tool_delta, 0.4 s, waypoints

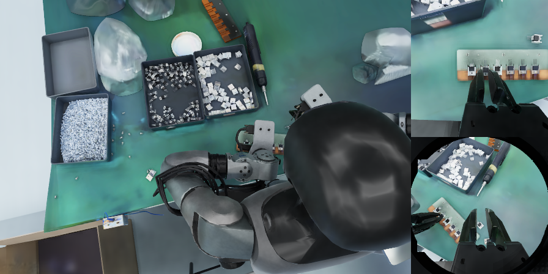R 241 658 255, -43 71 56, 78 -1 62, 15. L 146 733 176, 8 86 50, 99 -3 -12, 9. Camera 756, 0 96 27, 100 0 0

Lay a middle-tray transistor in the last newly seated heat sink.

R500500500500500500499 L501498500500500500492
